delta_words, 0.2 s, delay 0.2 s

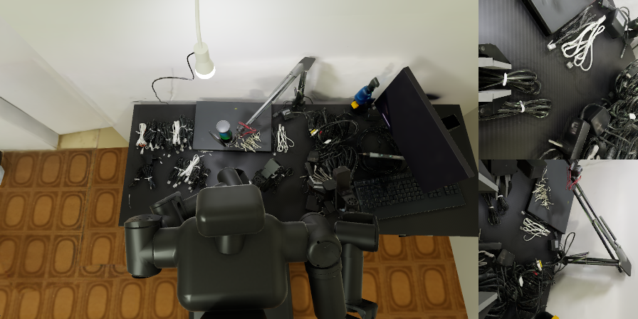R 291 1132 300, -23 58 78, 95 -1 30, 107. L 123 1364 348, 44 77 46, 73 0 -69, 27. Camera 1389, -1 96 29, 100 1 0

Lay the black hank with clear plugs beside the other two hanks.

L right 1 up 1 away 1 open 3
